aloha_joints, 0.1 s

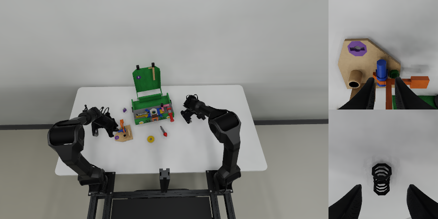R joints 25 116 -70 -37 51 -70, 382 -236 74, 25 -39 -88, 87 50 2, 49. L joints 4 99 -46 -28 39 -79, 287 263 62, 8 -30 -95, 96 27 0, 19. Camera -126 -9 991, 50 -1 -87, -2 -100 1
[0.074, 1.736, -0.798, -0.495, 0.684, -1.373, 0.20, 0.441, 2.020, -1.219, -0.648, 0.892, -1.227, 0.49]

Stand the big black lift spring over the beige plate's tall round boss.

[0.074, 1.736, -0.798, -0.495, 0.684, -1.373, 0.19, 0.433, 2.040, -1.205, -0.672, 0.880, -1.210, 0.51]
